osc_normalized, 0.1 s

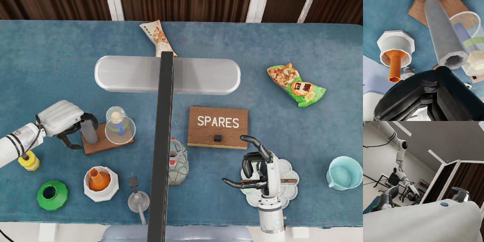R 332 -139 277, 12 89 43, 79 -35 50, 98, tips -2 74 140, -10 162 144, -18 70 92, -34 75 80, -51 77 69. L 435 237 164, -25 -51 -82, 81 -57 12, 56, tips 0 89 128, 16 138 147, 20 69 88, 37 74 78, 53 77 69. Camera 7 -18 1209, 42 0 -91, 0 -100 0

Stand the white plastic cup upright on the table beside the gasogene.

[0.000, 0.000, 0.000, 0.000, 0.000, 0.000, -0.98, 0.000, 0.000, 0.000, 0.000, 0.000, 0.000, 0.000, 0.000, 0.000, 0.000, 0.000, 0.000, 0.000, 0.000, 0.000, 0.047, -0.052, 0.011, 0.076, -0.058, -0.044, -0.35, 0.000, 0.000, 0.000, -0.001, 0.008, 0.000, 0.000, 0.000, 0.000, 0.000, 0.000, 0.000, 0.000, 0.000, 0.000]
